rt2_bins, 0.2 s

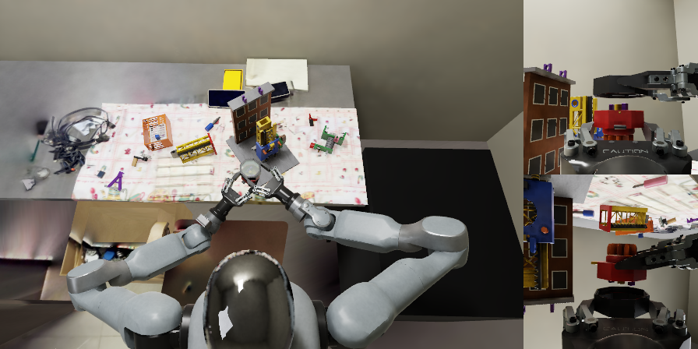R 495 10 209, 66 75 1, -75 66 0, 72. L 498 13 154, 72 -65 23, -67 -74 -1, 65. Camera -1 -19 1221, 43 -1 -90, -2 -100 0

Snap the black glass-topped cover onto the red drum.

0 128 129 125 128 129 126 175 128 128 128 128 128 128 196
